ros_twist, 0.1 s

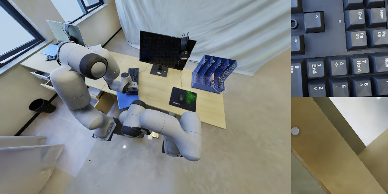R 219 -27 -133, 99 -5 -12, -6 64 -76, 0. L 384 181 44, 4 -2 -100, 14 -99 2, 0. Camera -90 -80 867, 46 9 -88, 19 -98 0

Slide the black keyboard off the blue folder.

right_twist: {linear: {x: 0.011, y: 0.017, z: -0.030}, angular: {x: 0.12, y: -0.01, z: 0.01}}
right_gripper: {position: 0.000}
left_twist: {linear: {x: 0.087, y: 0.071, z: 0.027}, angular: {x: -0.03, y: -0.09, z: -0.16}}
left_gripper: {position: 0.000}
